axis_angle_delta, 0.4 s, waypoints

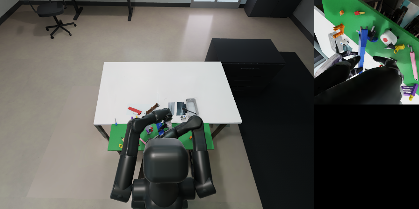R 301 5 184, 53 -42 -73, -23 76 -60, 25, tips 2 90 167, 2 135 185, -10 96 122, -27 101 119, -48 106 117. L 401 -23 150, -25 64 -72, 20 -70 -69, 55, tips -5 91 166, -4 161 173, 7 110 114, 24 113 115, 42 111 114. Camera -88 40 1249, 56 -3 -83, -4 -100 1

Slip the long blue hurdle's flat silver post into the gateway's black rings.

right position: 4.5 0.2 -0.3; rotation: -0.48 -0.87 0.08 13.8; gripper: 2.8; thumb: 0.0 0.0 0.0; index: 0.0 -0.1 0.0
left position: 0.0 0.0 0.0; rotation: 0.06 -0.17 0.98 0.1; gripper: 0.9; thumb: 0.0 0.0 0.0; index: 0.0 0.0 0.0
